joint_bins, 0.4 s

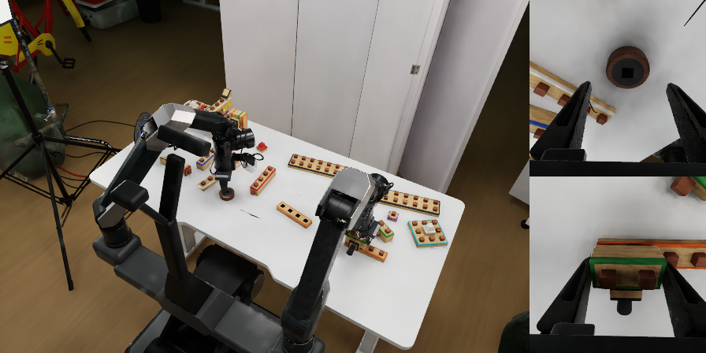R joints -3 117 -71 35 0 -3, 347 -347 48, 17 0 -99, 1 -100 0, 63. L joints -35 131 -101 61 -1 27, 314 113 63, 1 0 -100, -88 -48 -1, 77. Camera -457 -517 1042, 61 38 -69, 53 -85 0

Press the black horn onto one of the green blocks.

128 131 133 128 128 128 59 128 128 128 128 128 128 212
